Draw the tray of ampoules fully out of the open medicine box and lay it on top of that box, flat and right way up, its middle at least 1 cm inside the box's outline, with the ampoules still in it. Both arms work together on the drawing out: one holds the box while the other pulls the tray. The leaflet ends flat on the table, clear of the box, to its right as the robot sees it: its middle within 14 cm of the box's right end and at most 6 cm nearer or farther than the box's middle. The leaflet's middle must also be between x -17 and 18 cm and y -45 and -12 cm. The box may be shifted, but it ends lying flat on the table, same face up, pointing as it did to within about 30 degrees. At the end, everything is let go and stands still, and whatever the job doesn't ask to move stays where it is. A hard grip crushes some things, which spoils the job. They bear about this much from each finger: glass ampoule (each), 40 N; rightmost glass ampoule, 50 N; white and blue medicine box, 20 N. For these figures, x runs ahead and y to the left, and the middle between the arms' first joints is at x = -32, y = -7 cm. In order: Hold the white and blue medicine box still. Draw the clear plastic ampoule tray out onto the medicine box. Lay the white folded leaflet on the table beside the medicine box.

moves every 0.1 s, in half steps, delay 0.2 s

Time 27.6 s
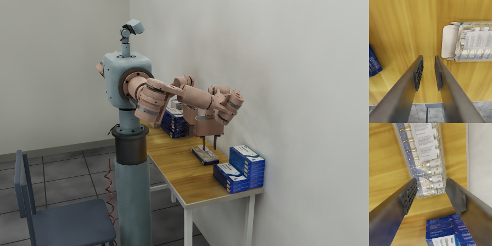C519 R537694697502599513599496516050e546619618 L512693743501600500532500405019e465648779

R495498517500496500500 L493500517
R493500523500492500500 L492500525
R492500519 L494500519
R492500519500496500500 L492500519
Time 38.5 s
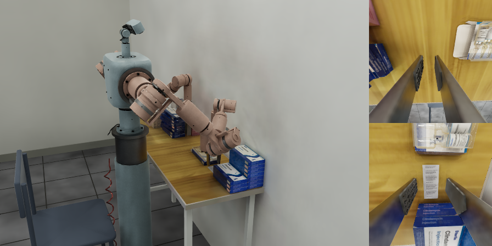C519 R541701672500599512593495537050e537646598 L509693751501600500532500405019e462650783

R500470504
R500470504
R498474504
R499486502
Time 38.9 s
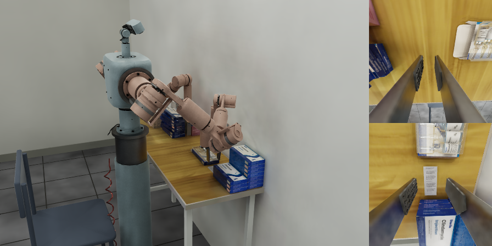C519 R541696672500599512593495537050e539643599 L509693751501600500532500405019e462650783

R499496502
hold
hold
hold
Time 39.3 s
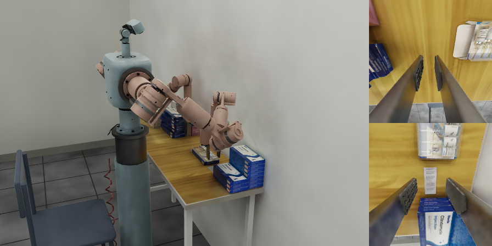C519 R541694673500599512593495537050e540642600 L509693751501600500532500405019e462650783

hold
hold
hold
hold
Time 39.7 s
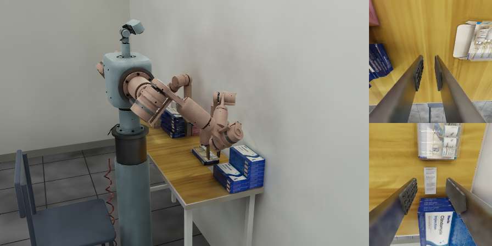C519 R541694673500599512593495537050e540642600 L509693751501600500532500405019e462650783

hold
hold
hold
hold
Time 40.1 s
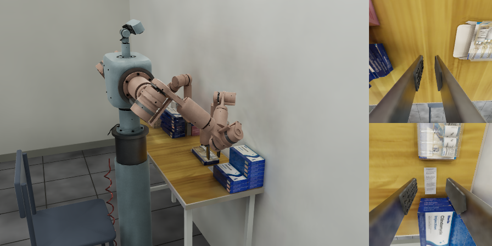C519 R541694673500599512593495537050e540642600 L509693751501600500532500405019e462650783

hold
hold
hold
hold
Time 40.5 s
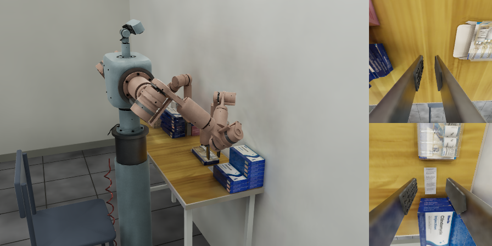C519 R541694673500599512593495537050e540642600 L509693751501600500532500405019e462650783

done
